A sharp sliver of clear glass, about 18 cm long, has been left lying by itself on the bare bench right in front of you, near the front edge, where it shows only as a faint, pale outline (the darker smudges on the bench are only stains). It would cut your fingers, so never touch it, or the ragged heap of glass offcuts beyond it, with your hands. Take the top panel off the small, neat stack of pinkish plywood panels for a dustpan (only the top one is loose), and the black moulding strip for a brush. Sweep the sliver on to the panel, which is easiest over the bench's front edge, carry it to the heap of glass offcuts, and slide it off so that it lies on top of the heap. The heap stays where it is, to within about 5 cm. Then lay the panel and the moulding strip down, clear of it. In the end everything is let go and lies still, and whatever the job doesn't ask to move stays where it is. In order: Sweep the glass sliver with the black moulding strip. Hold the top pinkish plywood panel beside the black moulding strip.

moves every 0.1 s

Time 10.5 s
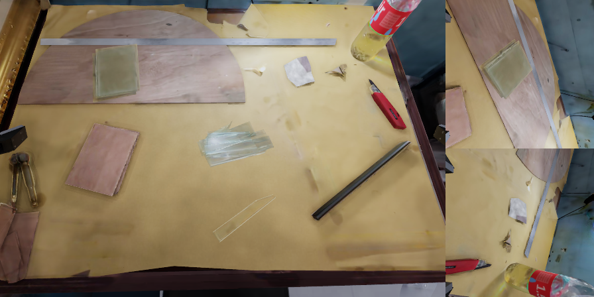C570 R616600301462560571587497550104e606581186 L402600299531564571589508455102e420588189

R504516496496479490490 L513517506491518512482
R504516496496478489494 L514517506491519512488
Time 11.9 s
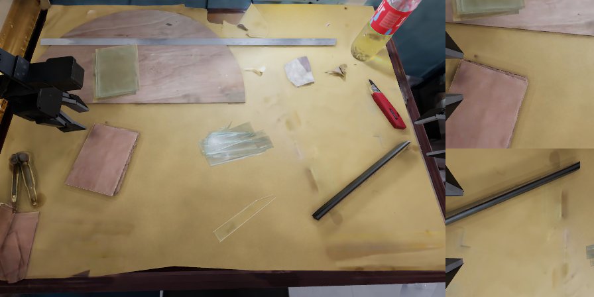C570 R620620295459591502480489597068e633557212 L420623308515599505504505400039e393565222

R504513499497479491492 L514515509492518511485
R504513500498480491494 L514515508493517510490e511499532
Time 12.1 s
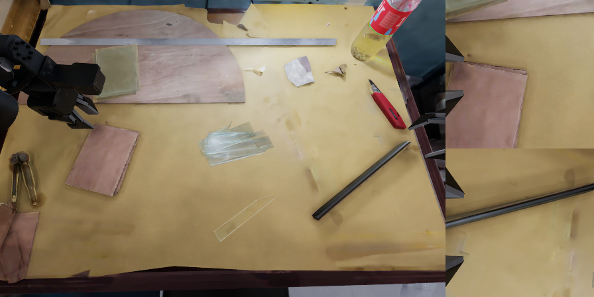C570 R621624294466594494464493593063e632556218 L423626310508600498490499400030e396566229

R503514500498481491492e498497524 L513516508494514509489e510498527
R501515500498482492495e497498523 L511518506495512508493
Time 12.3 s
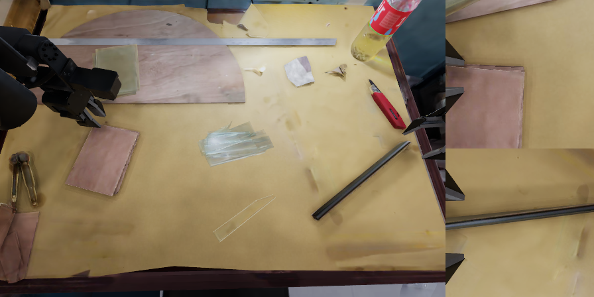C570 R622627293473596488451497587059e632556222 L425629311501600494481494402024e398566234

R501518499499487494500 L512520504497507504495
R499521500499493497500 L511521501499503502500
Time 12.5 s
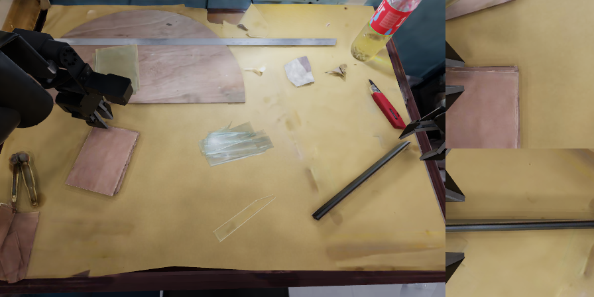C570 R622631293478597485444500583058e631557225 L428633312498600492477492403022e400567236

R496518500499497500500 L507517500
R496512501 L505512499e501498504
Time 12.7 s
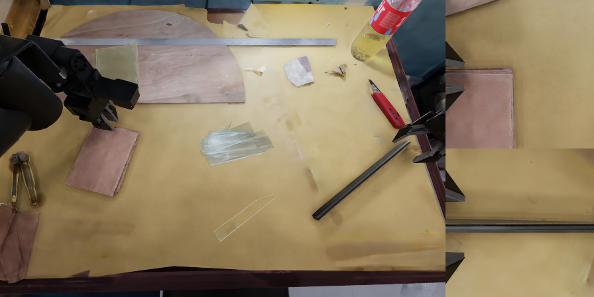C570 R622634293478596484443500582058e629559226 L429636312498600492477492403021e401568237

R499505501 L502506499e498496504
R499502500e502497500
